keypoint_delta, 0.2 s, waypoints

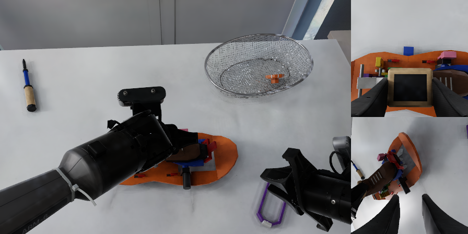R 174 490 192, -54 67 51, 49 74 -45, 26. L -46 506 285, -4 86 51, 100 1 7, 48. Camera 643, 0 83 56, 100 0 0

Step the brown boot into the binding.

R501500501496496500500502496 L499496500462501495539501501
